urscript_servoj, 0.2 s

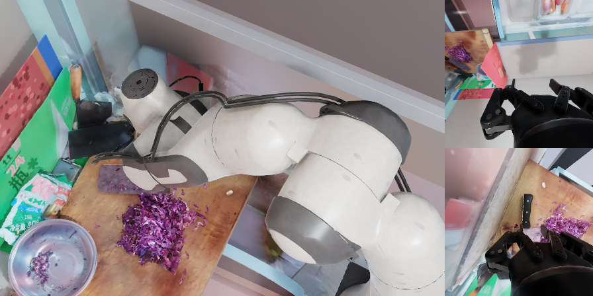R joints 7 21 -18 -124 5 138 -43, 521 -359 73, -12 -2 -99, -46 89 3, 51. L joints 3 -64 7 -161 4 127 6, 350 306 399, 50 2 -87, 2 100 3, 88. Camera 204 31 1250, 19 -37 -91, -89 -46 0
servoj([0.1230, 0.3589, -0.3097, -2.1703, 0.0862, 2.4104, -0.7480]) # right
rq_move(108) # right
servoj([0.0483, -1.1158, 0.1211, -2.8110, 0.0695, 2.2230, 0.1067]) # left
rq_move(0) # left

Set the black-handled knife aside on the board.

servoj([0.1925, 0.5015, -0.3466, -1.9803, -0.0363, 2.1729, -0.5889]) # right
